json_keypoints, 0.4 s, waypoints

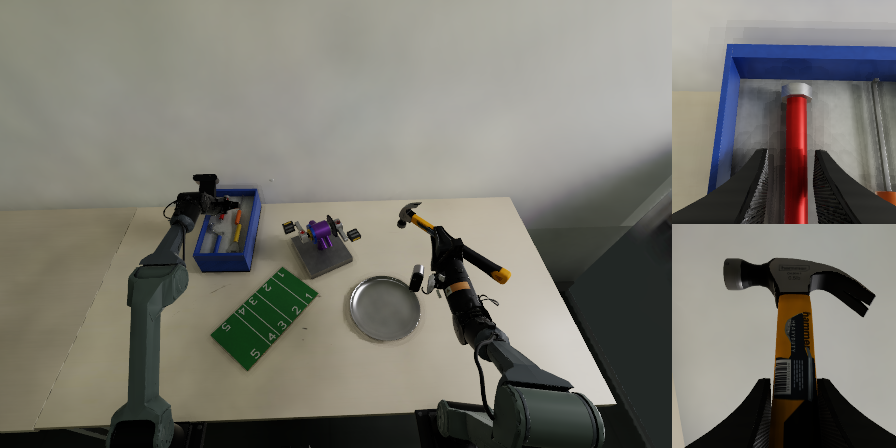R 359 -308 282, 100 8 1, -1 0 100, 25. L 657 298 89, 64 -1 -76, -2 -100 0, 25. Camera -111 -55 895, 64 -2 -77, -4 -100 0
{"right": {"points": [238.9, -317.2, 280.8, 358.8, -308.2, 259.1, 358.4, -308.2, 304.6]}, "left": {"points": [580.2, 300.0, 180.8, 657.0, 275.9, 89.0, 658.0, 320.8, 89.0]}}

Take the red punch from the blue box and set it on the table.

{"right": {"points": [238.9, -317.2, 280.7, 358.7, -308.2, 271.9, 358.5, -308.2, 291.9]}, "left": {"points": [580.4, 297.7, 167.2, 656.9, 273.6, 75.3, 658.0, 317.2, 75.1]}}
